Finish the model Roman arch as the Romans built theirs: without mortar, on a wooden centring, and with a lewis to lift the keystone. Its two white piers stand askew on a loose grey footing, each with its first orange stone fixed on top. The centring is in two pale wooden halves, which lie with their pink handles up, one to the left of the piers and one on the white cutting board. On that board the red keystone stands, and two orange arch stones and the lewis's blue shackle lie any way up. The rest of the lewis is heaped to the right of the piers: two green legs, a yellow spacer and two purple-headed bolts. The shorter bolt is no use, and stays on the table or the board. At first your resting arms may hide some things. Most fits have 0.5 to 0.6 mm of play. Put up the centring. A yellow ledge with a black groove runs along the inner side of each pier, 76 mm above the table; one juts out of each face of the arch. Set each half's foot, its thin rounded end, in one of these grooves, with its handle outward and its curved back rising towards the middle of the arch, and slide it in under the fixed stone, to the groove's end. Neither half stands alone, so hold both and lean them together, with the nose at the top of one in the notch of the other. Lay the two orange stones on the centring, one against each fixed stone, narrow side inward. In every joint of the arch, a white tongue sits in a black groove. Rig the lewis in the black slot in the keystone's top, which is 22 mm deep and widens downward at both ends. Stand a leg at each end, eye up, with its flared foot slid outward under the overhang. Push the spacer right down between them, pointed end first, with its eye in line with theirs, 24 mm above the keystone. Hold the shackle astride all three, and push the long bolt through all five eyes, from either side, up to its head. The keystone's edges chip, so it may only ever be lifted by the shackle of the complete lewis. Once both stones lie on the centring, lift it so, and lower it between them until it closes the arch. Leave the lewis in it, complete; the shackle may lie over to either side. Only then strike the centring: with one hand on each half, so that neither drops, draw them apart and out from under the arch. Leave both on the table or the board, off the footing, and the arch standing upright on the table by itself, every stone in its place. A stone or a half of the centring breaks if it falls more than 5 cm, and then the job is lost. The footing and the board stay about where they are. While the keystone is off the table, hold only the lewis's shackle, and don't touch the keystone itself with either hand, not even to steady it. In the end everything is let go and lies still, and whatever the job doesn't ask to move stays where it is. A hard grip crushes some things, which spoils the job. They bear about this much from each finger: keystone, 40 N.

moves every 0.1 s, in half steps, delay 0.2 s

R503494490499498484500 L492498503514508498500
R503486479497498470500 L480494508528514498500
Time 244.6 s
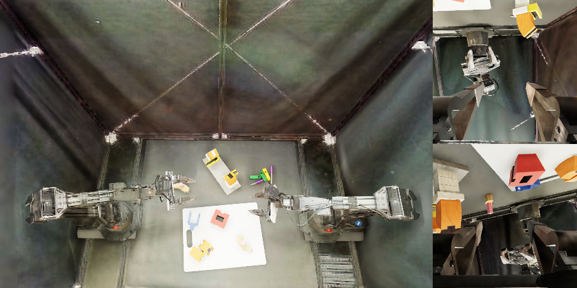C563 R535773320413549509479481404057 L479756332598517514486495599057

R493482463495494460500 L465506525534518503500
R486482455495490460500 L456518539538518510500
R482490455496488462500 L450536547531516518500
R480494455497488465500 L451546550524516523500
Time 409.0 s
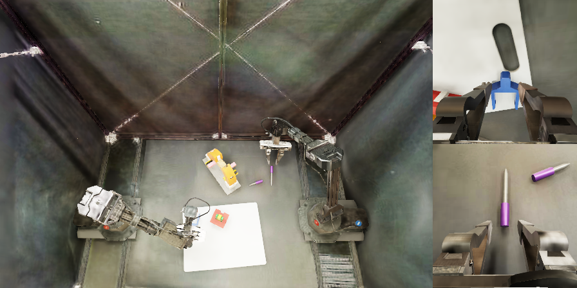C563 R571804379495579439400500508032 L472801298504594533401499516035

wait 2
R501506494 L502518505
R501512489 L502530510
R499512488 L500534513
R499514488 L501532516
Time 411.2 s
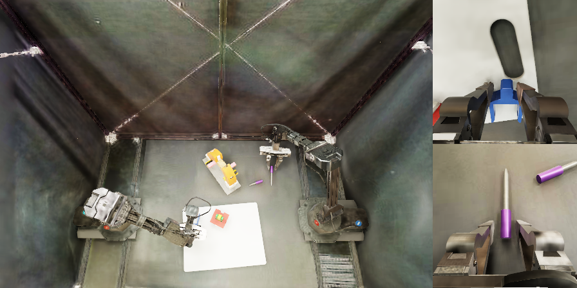C563 R571811374494579439400500510025 L472810300505594533401499516028

hold
hold
hold
R501500503500502500495 L501500498500500500495
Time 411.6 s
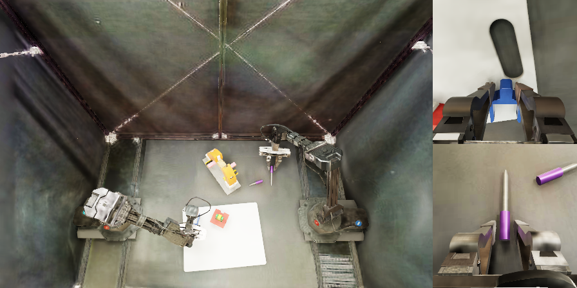C563 R571811373495579439400500508022 L472810300505594534401499516026

R500500500500502500495 L500500500500502500495
hold
hold
hold
hold
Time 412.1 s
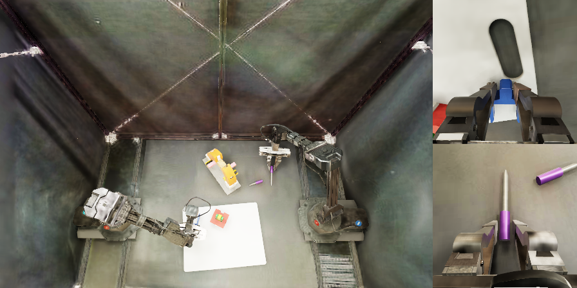C563 R571811373495579439400500509018 L472810300505594534401499516021

R502500501501500498482 L501498498498500499479
R500500500500500500482 L500498500500500500479
R502500501500500500488 L500500500500500500485
R502500501500500500488 L500498500500500500485
R499498502500500500488 L500500500500500500485
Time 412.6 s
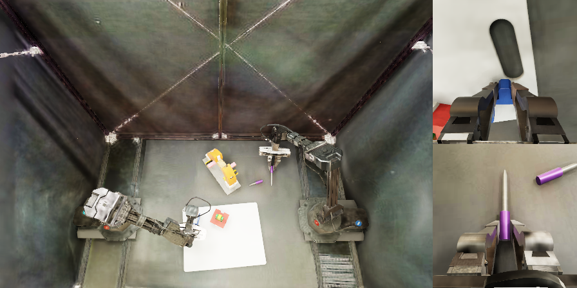C563 R571811373495579439400500509013 L472810300505594533401499516016

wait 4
R496490500495512497490 L508470497491502500490
R493482501488524492490 L517442497485504499490
R493484501487524494490 L523442498486500497490
R490480493487524494490 L529432501479500498490
R487476480484528492490 L530424502471504504490
R487478480486524493490 L528434502474502503490
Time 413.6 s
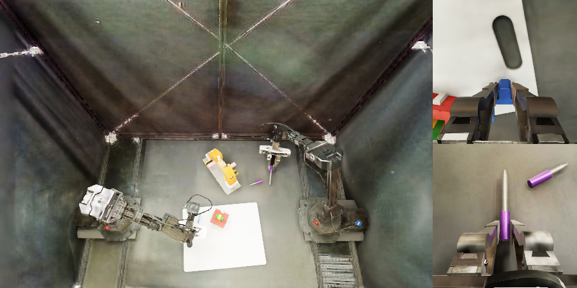C563 R570808373490575435402505521013 L473802300503597525402498520016

R483476472483526494490 L534432503471500504490
R477474464481530493490 L538426501468504507490
R482478469485524495490 L534438503475502506490
R479478465485524495490 L536438504475502506490
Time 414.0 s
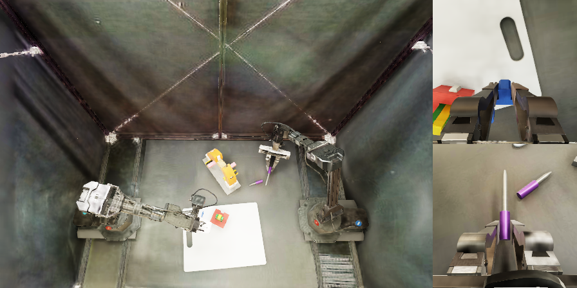C563 R566804368482569430408513536013 L477790300498600508403496525016

R474476458484526492490 L542434501472504506490
R475478461484524492490 L541436502473502505490
R467478448483524494490 L545436504471504506490
R462478437479528492490 L551432505467506508490
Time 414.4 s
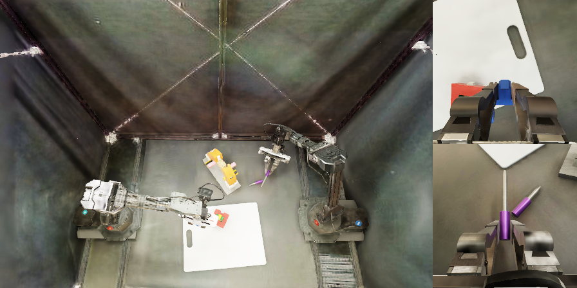C563 R563801363474564428415520548013 L482780301493600493404495528016

R469482449484522492490 L542448505474504507490
R469482445484524492490 L541454507472502506490
R466482434481528493490 L547452503469504505490
R471484446485524495490 L538464503473504505490
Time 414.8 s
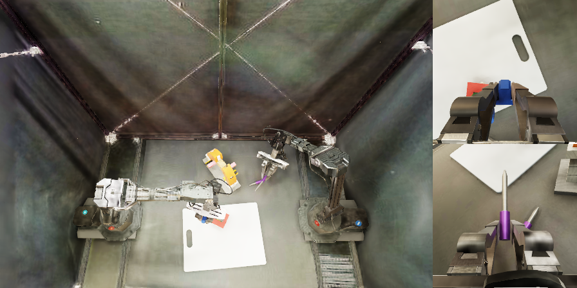C563 R557797355466558426424529558013 L488771302487597477406495533016

R472486439483524494490 L537472507473504505490
R472488430480528490490 L540474504471506506490
R474490438484524492490 L536478504473504505490
R476490435484524492490 L532484507473504505490
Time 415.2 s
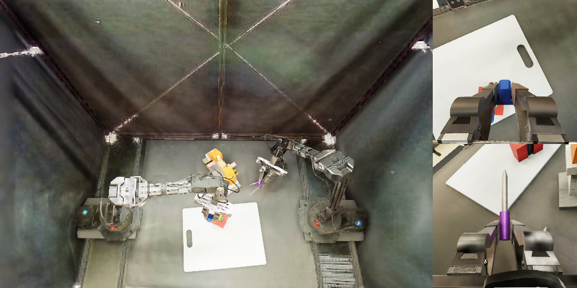C563 R552794345456553427436538566013 L494766302480590462407495537016

R477492429480528490490 L532492502469506505490
R480496437482524491490 L528492502473506505490
R482498431480526490490 L523502503471506504490
R481498426478530489490 L519508503469506505490
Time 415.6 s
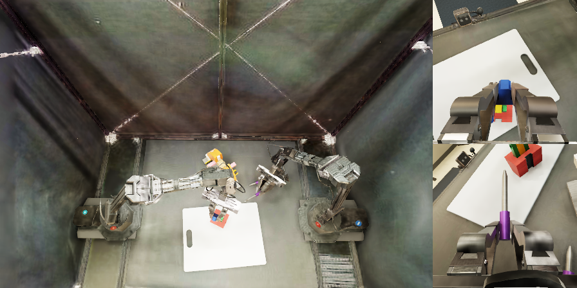C563 R548792334448549430447547571013 L499766303474582449409496541016

R485500435482524491490 L517506502474504503490
R489502432480524490490 L510518503483500503490
R488504425477530489490 L507532499489500499490
R493506437480524490490 L503528499494500499490
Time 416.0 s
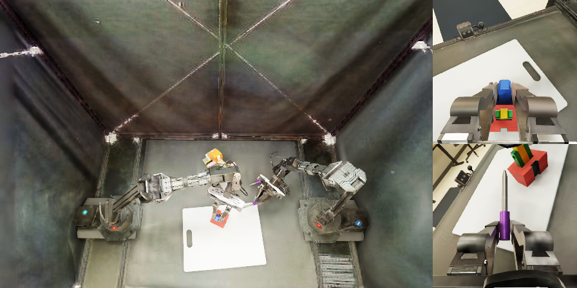C563 R545791323440545434461555574013 L500769303468573439410498544016

R494508435478526489490 L504514502
R493510428475534488490
R494512417471536486490 L504498502
R495512420470538483490 L503498504
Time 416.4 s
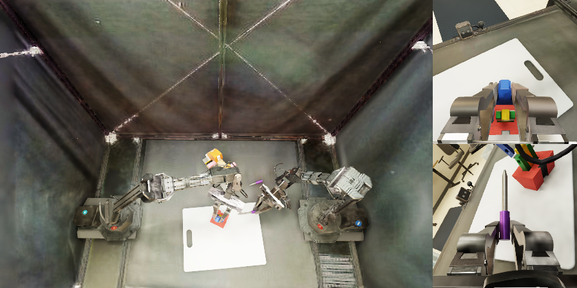C563 R543791312430541441476564573013 L501773303468571438411499545016

R498514432470540483490 L503494504
R498514441472538484490 L504494502
R502516463479526488490
R501516471480526486490
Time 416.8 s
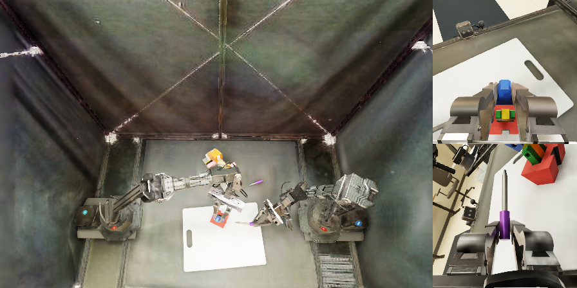C563 R541791299421537451495576565013 L501773303468571437410499544016

R497518479478532485490
R503518477482522487490
R501516485480524486490
R496518498477534484490
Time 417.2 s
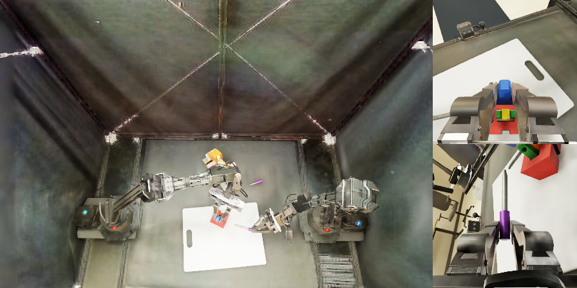C563 R540791293416536459507582557013 L501773303468571437410499544016

R495520496481524484490
R496522500490512488490
R495522511494508490490
R490520511495506491490
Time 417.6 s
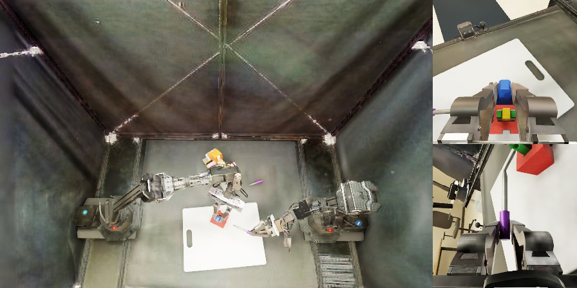C563 R538792293413537467518586548013 L501773303469571437410500544015

R488520510495504491490
R491518509497504492490
R496518507497502492490
R501514503498502495490
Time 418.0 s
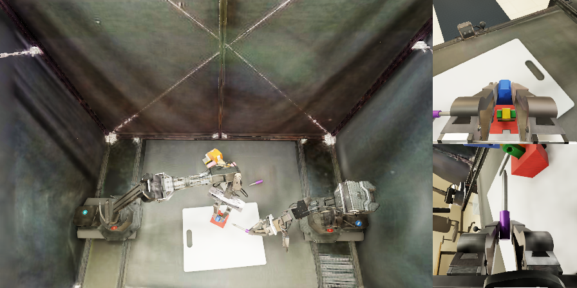C563 R536793294413538468521586547013 L501773303469571437410500544015

R503516504
R502514501
R502514501
R502512501
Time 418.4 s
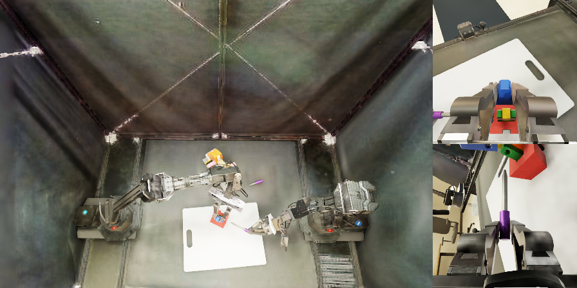C563 R536794295413539469522586546013 L501773303469571437410500544015

R500504500
hold
hold
hold
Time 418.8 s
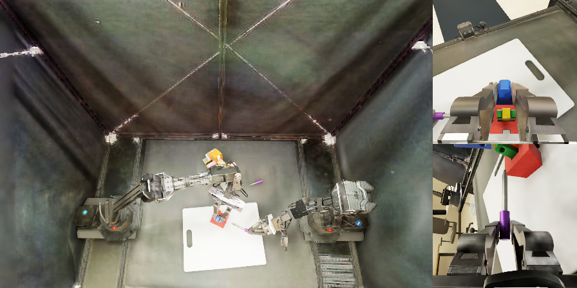C563 R536795295414540469523586546013 L501773303469571437410500544015

R495500502 L500506500
R487498505 L499514497
R483498507 L499520497
R481498511 L495526497
R482500509499500502490 L494526499
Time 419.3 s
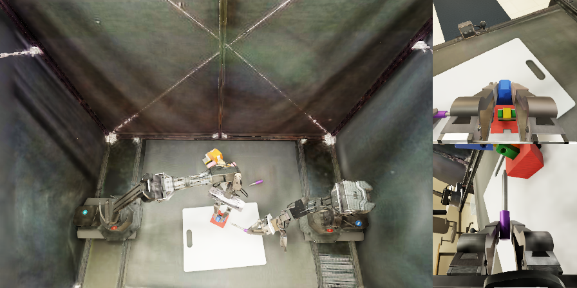C563 R534795295414540468523586546013 L502774303470571437410501544015

R480500508 L495526497
R486498506 L496526498
R493498505 L496526498
L496524498
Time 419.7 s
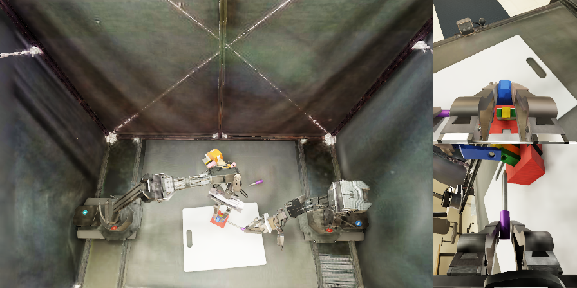C563 R531795296414539468522586546013 L501777303469572437410500544015

L495522497
L496524498
L495522497
L495516497
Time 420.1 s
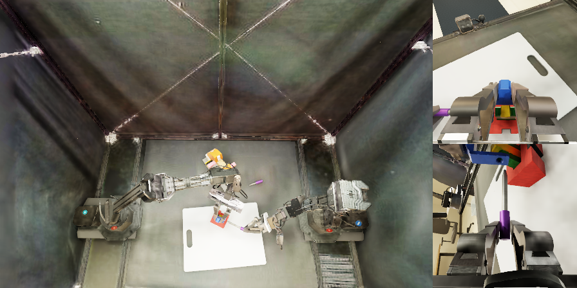C563 R531795296414539468522586546013 L501780303470572437410500544015

L495510497
L495508497
L495504497
L496506498
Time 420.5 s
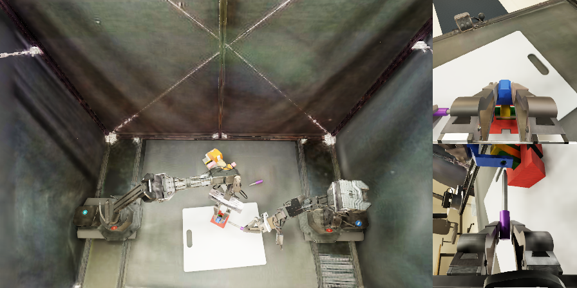C563 R531795296414539468522586545013 L501781303470572437410500544015

L496504498
L496504498
L498504499
hold
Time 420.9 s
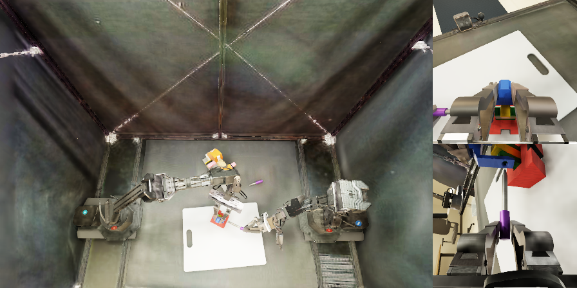C563 R531795296414539468522586545013 L501782303469571437410500544015

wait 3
L499498497499500502490
L498498495
L498498495
L500496496
L500496496
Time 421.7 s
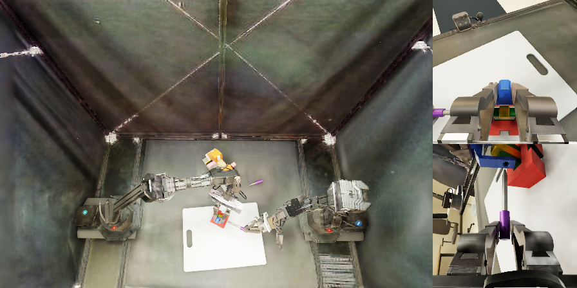C563 R531795296414539468522586545013 L501782303468571437410499544016

L500496496
L500496496
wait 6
R496500500502500501508
R490498502
R487500505
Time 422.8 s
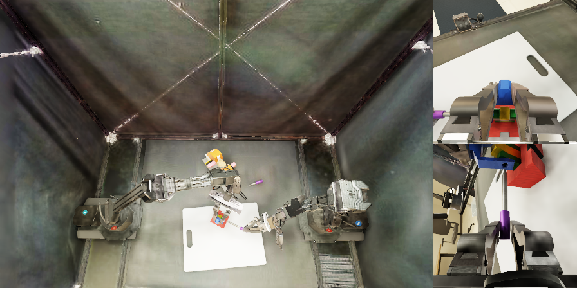C563 R531795297413539468522586545013 L501782302468571437410499544016

R486502506
R485504508
R486504506
R486504506
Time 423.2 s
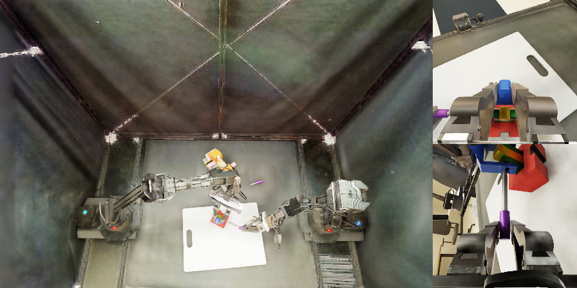C563 R529794297413538468521586546013 L501782302468571437410499544016

R485502508
R490502506
R491502505
R495500502
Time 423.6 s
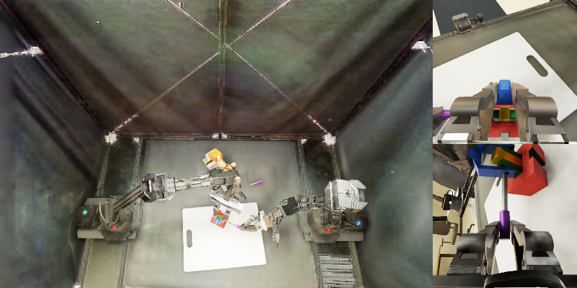C563 R527794298413539468522586546013 L501782302468570437410499544016

R496500503
R496500503
R495500502
hold
hold
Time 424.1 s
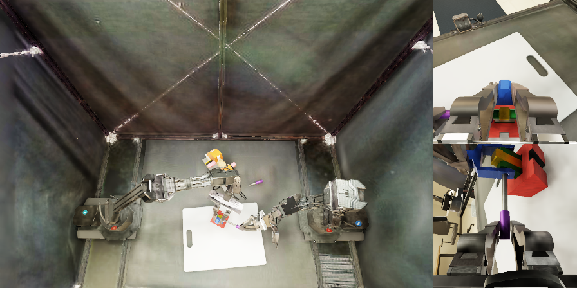C563 R527795298413539468522586546013 L501782302468570437410499544016

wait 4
R492500503
R482498509
R477498511
R476500513
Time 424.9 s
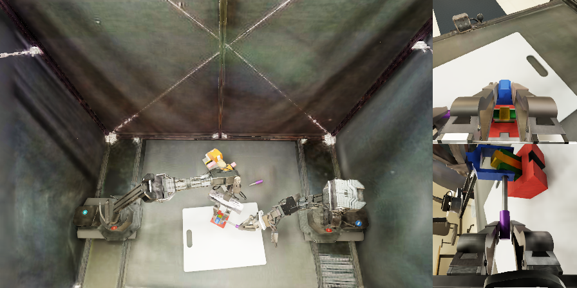C563 R525795299413539468522586546013 L501782302468570437410499544016

R472498515
R474500516
R475500514
R475500514
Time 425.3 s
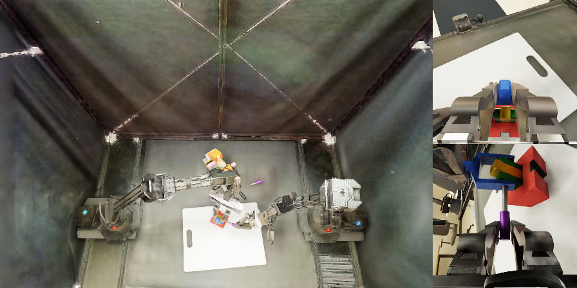C563 R521795301413539468521586547013 L500782302468570437410499544016

R478500514
R480500513
R484500510
R484500510
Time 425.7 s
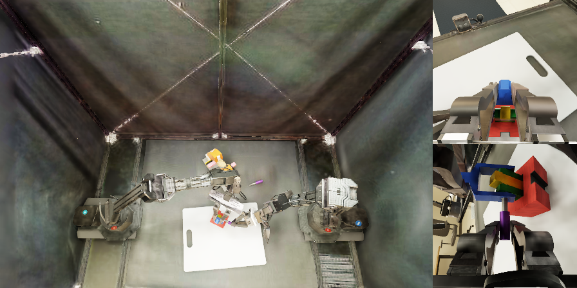C563 R517795303413539468521586547013 L500782302468570437410499544016

R483500512
R481500515
R484498514
R488498512
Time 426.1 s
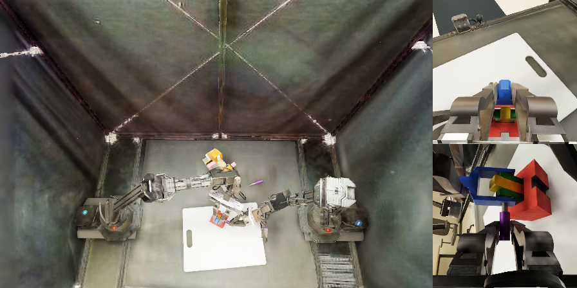C563 R515795303414539467521586547013 L500781302467570437410498544016

R494498508
R496498507
R496498507
R496498507
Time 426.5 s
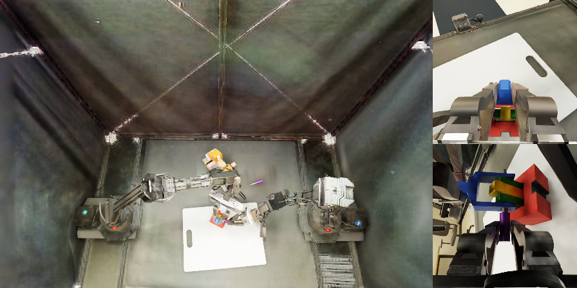C563 R514795304414539468521586547013 L500781302467570437410498544016

R497500505
R499498506
R500498504
R500498504
hold
R500498504
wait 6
R495500506
R489500508500502500506
R488498507
R491500505
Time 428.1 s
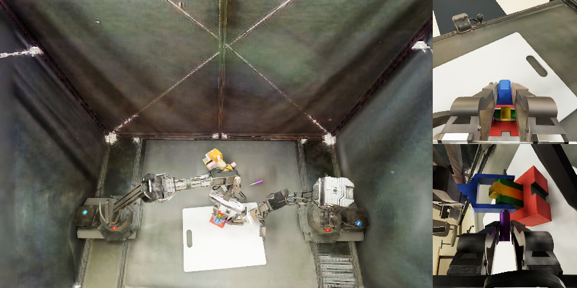C563 R513795305414539468522586546013 L500782302468570437410499544015

R494502504
R494500504
R492500503
R494500504
R494502504
R494500504
R494500504
R494502504
R494502504
R494500504
R492500503
R494500504
R495500502
R492500503500502500509
R488500505
R491500505
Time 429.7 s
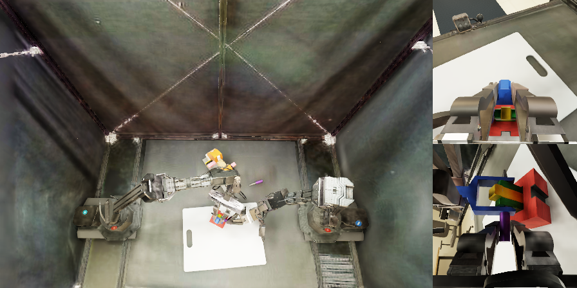C563 R513795305414539468522586546013 L500782303468571437410499544015

R494500499
R499504497501498498514
R497504496500498500506
R500504491
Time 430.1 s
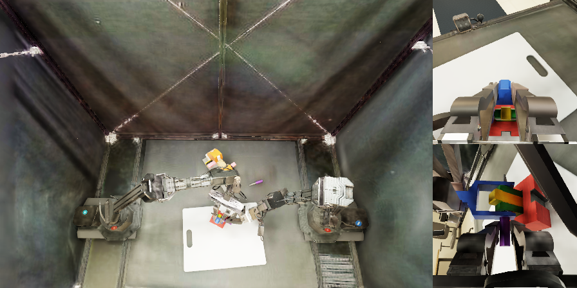C563 R512794307413539470523586546018 L501782302468571437410499544015

R499502488
R499498493
R500500491
R500500491
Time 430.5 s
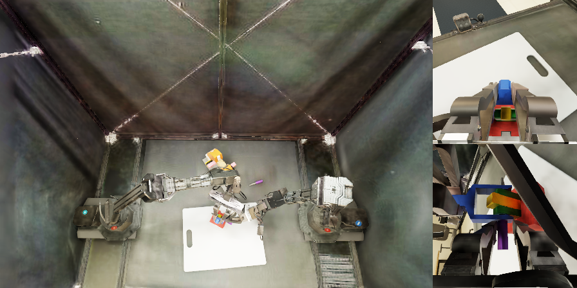C563 R512795307413539470523586546020 L501782302468571437410499544015

R500500491500498500506
R500500496500498500506
R500500496
hold
hold
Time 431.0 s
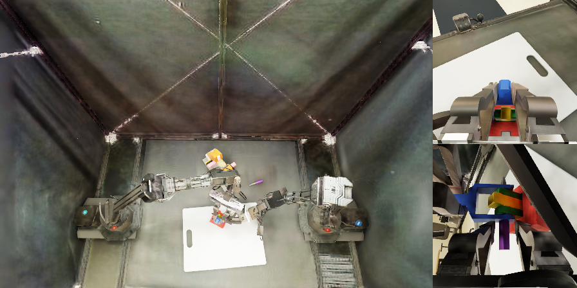C563 R511794306413539469522586546025 L501782302468571437410499544015

hold
R503502499501500498507
R502502501499502497507
hold
hold
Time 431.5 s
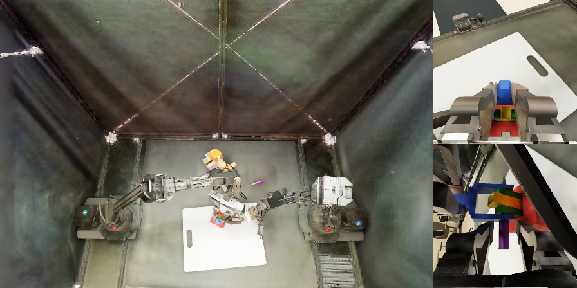C563 R511795306413539469522586546029 L501782302468571437410499544015

hold
R502498496
R514488503
R530482506501500503500
R550480516
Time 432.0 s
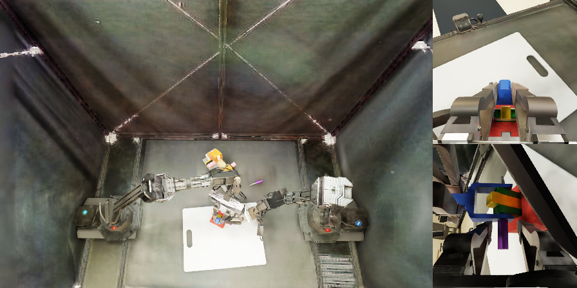C563 R512794306413539469523586546031 L501782302468571437410499544015

R559480525502502501500
R551482527516494503500
R543486521529486505500
R537492520536482509500
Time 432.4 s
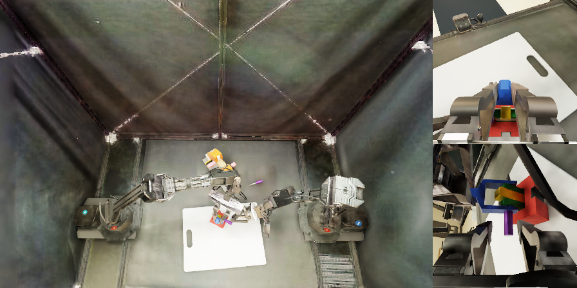C563 R520789308413538469520585549031 L501782302468571437410499544015

R533494519540480509500
R531492518540478509500
R532492516540478509500
R532496520540480509500
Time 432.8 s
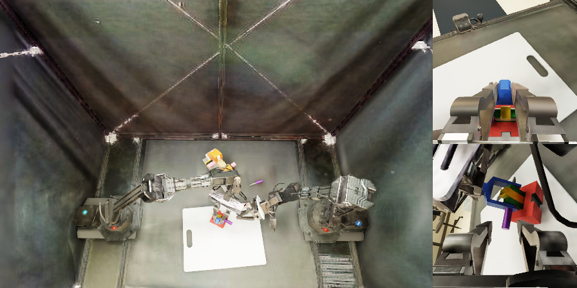C563 R524787311414539467509574566031 L501782302468571437410499544015

R531496522540482509500
R531494522539482506500
R531494522541482507500
R531494522541482507500
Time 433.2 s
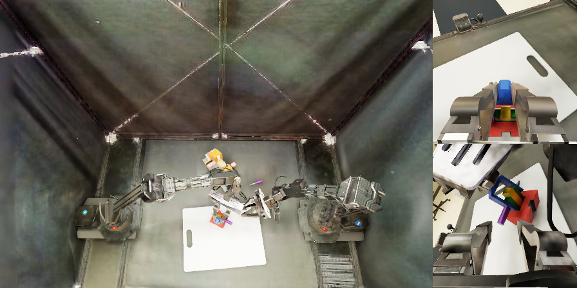C563 R529783314416542466493554584031 L501782302468571437410499544015

R531496522541484507500
R530492526543484508500
R526490528543484508500
R527490531544484506500
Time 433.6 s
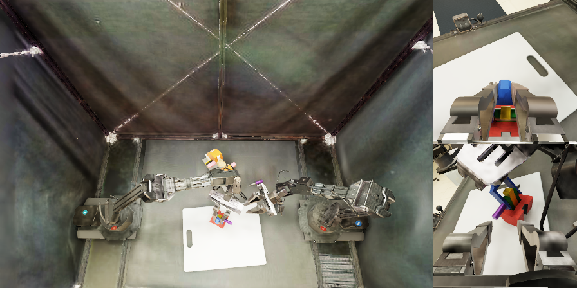C563 R533781317417545468482533593031 L501782302468571437410499544015

R528492529544484506500
R528490529546484507500
R525492530545486504500
R526494528543484503500
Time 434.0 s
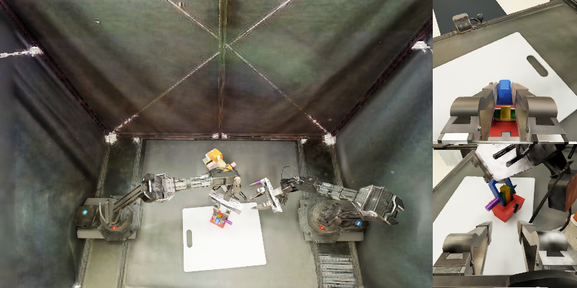C563 R537778321417548471471507595031 L501782302468571437410499544015

R526494528546484502500
R527494531546486502500
R526494533547486501500
R524494534547484501500
